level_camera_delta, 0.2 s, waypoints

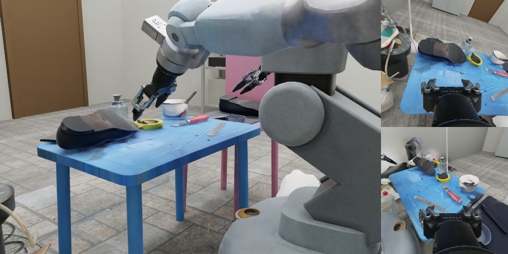R 170 162 1291, -78 60 -18, -20 3 98, 87. L -113 160 877, -40 70 60, 60 -29 74, 79. Camera 274, 0 22 98, 100 1 0

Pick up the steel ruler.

R495508501501488500494 L510506534503499491491
